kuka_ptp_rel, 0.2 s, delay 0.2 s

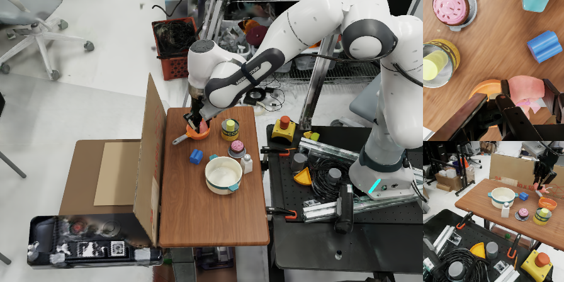R joints 0 20 -9 -118 5 138 36, 589 -92 120, 2 1 -100, 75 67 2, 40. Camera 492 858 1188, 4 -64 -77, -100 -7 0

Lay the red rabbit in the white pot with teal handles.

PTP_REL {A1 1.97, A2 -3.03, A3 2.32, A4 -4.48, A5 -1.07, A6 1.57, A7 -1.89}
GRIP(0.3)
